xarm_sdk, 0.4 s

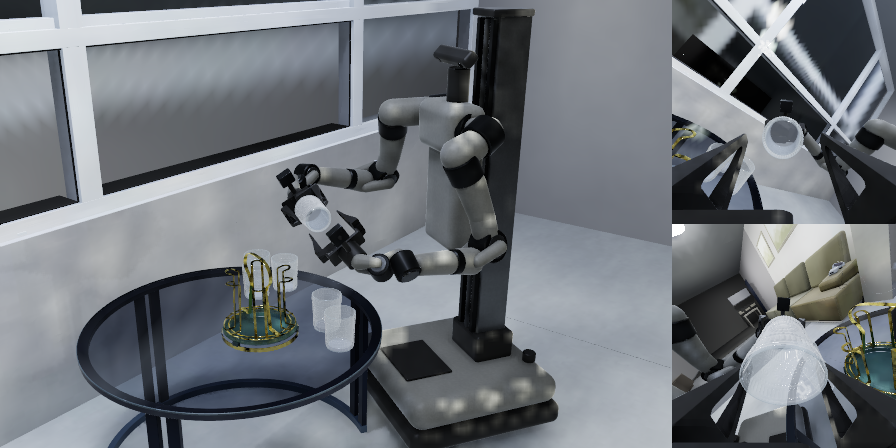R 399 -27 272, 0 100 -1, 86 -1 -51, 77. L 401 102 278, 33 -84 44, -81 -1 59, 89. Camera 948 1706 901, -32 -88 -34, -94 34 0
right.set_servo_cartesian([398.9, -27.2, 271.5, -91.3, -59.4, 1.1])
right.set_gripper_position(725)
left.set_servo_cartesian([400.5, 102.4, 277.8, 53.3, -42.8, 48.3])
left.set_gripper_position(839)

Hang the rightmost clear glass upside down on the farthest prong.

right.set_servo_cartesian([398.8, -27.1, 271.6, -91.2, -59.4, 1.1])
right.set_gripper_position(331)
left.set_servo_cartesian([403.7, 67.3, 279.3, 53.1, -42.8, 48.3])
left.set_gripper_position(845)
